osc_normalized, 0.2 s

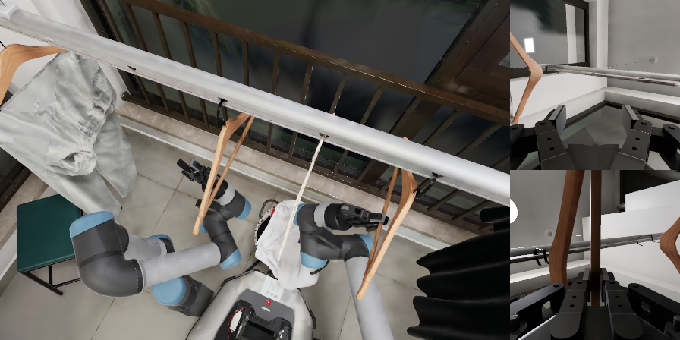R 355 -182 1154, -4 -62 78, 4 -79 -62, 10. L 337 370 1054, -1 60 80, 1 -80 60, 60. Camera 17 11 1942, 39 17 -91, 40 -92 0

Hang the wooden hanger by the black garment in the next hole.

[-0.005, 0.000, 0.000, -0.002, 0.007, 0.000, 0.99, 0.000, 0.000, 0.000, 0.000, 0.000, 0.000, -0.41]
